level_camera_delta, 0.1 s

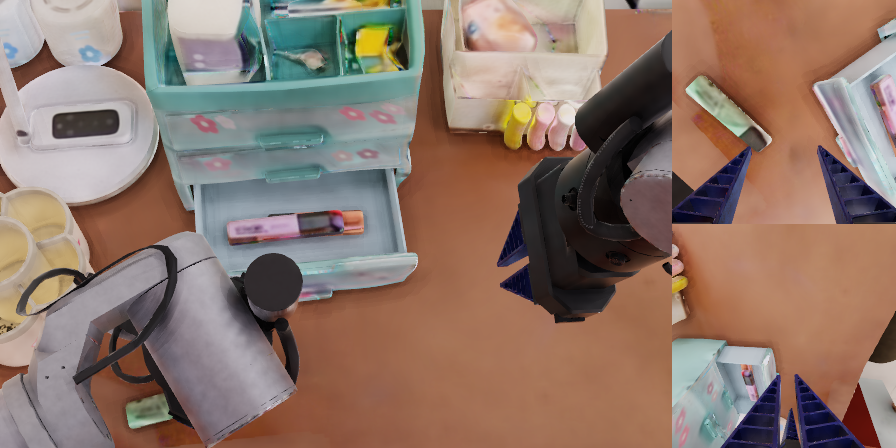R 146 714 302, -19 97 15, 10 17 -98, 16. L -99 808 260, -10 95 28, 42 -22 88, 68. Camera 859, 0 90 44, 100 0 0

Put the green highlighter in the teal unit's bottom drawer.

R500500500500500500499 L481495490491472485501
